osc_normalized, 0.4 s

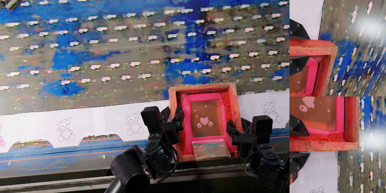R 273 -297 29, 58 -1 -81, -2 -100 0, 35. L 342 -80 35, 62 -34 -71, -2 -91 42, 34. Camera 218 37 994, 19 -2 -98, -11 -99 0

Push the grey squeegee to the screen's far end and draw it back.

[-0.004, 0.002, 0.005, 0.005, 0.002, 0.008, 0.13, -0.001, -0.002, -0.001, 0.000, 0.000, 0.000, 0.48]
